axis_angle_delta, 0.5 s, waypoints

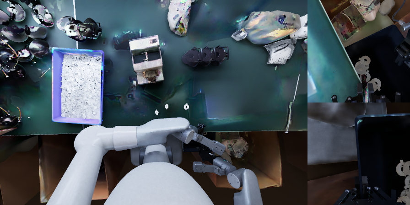R -31 -248 -58, 10 42 -90, 99 0 11, 3. L 95 -243 16, -27 -58 -77, -91 41 1, 8. Camera 329 2 734, -9 1 -100, -2 -100 -1

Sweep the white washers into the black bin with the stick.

right position: 0.0 0.0 0.0; gripper: 0.0
left position: 7.1 6.3 3.3; rotation: 0.01 -0.02 1.00 9.9; gripper: 0.0
